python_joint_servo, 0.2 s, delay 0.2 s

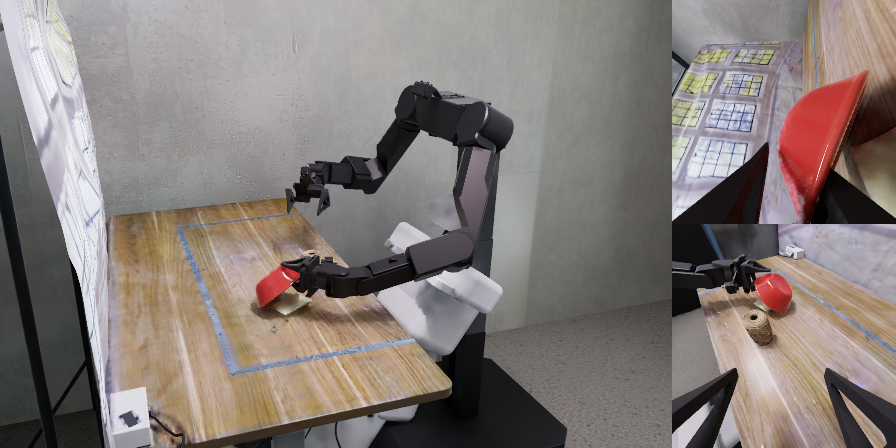R joints -17 33 19 -100 -47 32 49, 436 -140 174, 48 70 -53, 82 -57 0, 97. L joints 29 -24 -33 56 -50 15 34, 584 163 116, 71 -70 3, -3 -7 -100, 35. Camera 996 1682 824, -33 -88 -34, -94 35 0
right.servo_j([-0.304, 0.581, 0.336, -1.749, -0.823, 0.553, 0.858])
right.gripper.move(0.097)
left.servo_j([0.507, -0.416, -0.584, 0.980, -0.871, 0.259, 0.596])
left.gripper.move(0.035)

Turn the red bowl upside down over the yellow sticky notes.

right.gripper.move(0.098)
left.servo_j([0.554, -0.505, -0.658, 1.154, -0.922, -0.025, 0.492])
left.gripper.move(0.058)
